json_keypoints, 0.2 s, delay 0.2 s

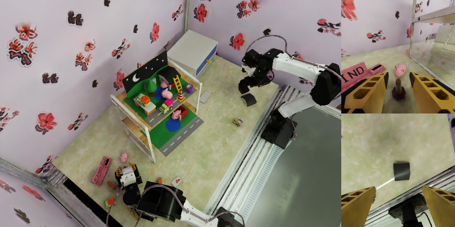R 195 -368 113, 4 -11 -99, -52 -85 7, 89. L 466 323 53, 85 -52 -7, -52 -85 -3, 44. Camera 119 448 1024, 31 -42 -86, -81 -59 0
{"right": {"points": [189.9, -354.4, 232.3, 223.4, -321.3, 109.2, 166.6, -414.0, 117.1]}, "left": {"points": [363.9, 385.0, 62.1, 449.7, 295.8, 52.4, 482.9, 350.3, 54.3]}}

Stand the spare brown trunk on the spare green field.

{"right": {"points": [184.2, -382.8, 189.1, 212.2, -335.1, 69.2, 157.9, -430.8, 68.9]}, "left": {"points": [367.0, 386.3, 50.6, 453.7, 298.2, 40.4, 485.8, 352.0, 40.7]}}
